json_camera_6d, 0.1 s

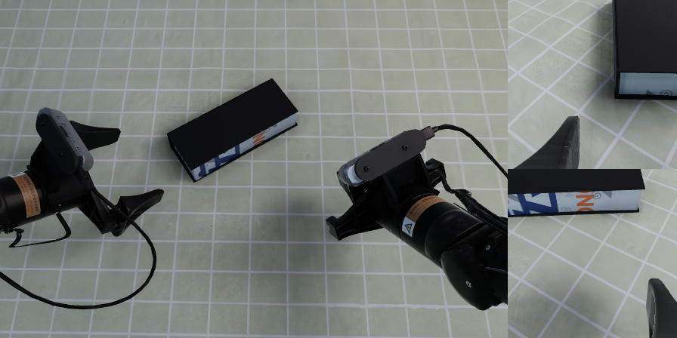R 118 8 700, -39 -32 86, 86 -46 22, 15. L -156 -4 745, 71 -25 66, 58 73 -36, 100. Camera 707, -2 -46 -89
{"right": {"position": [0.118, 0.008, 0.700], "rotation": [-0.326, -0.827, -0.458, 0.860, -0.461, 0.219], "gripper": 0.015}, "left": {"position": [-0.156, -0.004, 0.745], "rotation": [0.392, -0.636, -0.665, 0.583, 0.731, -0.355], "gripper": 0.100}}

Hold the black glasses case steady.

{"right": {"position": [0.069, -0.010, 0.732], "rotation": [-0.337, -0.777, -0.532, 0.811, -0.526, 0.254], "gripper": 0.000}, "left": {"position": [-0.147, -0.008, 0.749], "rotation": [0.344, -0.640, -0.687, 0.530, 0.736, -0.420], "gripper": 0.100}}
